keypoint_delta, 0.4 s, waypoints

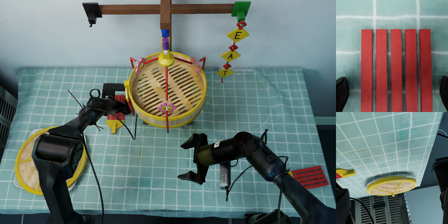R 39 761 181, -69 72 -2, -14 -16 -98, 93. L -227 933 450, 1 91 42, 100 0 -4, 91. Camera 949, -1 91 41, 100 1 0

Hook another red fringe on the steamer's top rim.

R500500500501501504499500496 L500501499504501498495501499
